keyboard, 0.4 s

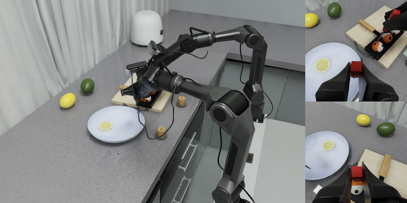R -34 589 1069, -78 62 -8, -12 -2 99, 13. L -57 594 931, -30 69 65, 92 3 40, 13. Camera 747, 0 56 83, 100 0 0

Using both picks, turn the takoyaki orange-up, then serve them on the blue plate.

R> f1 x13 L> w1 x13
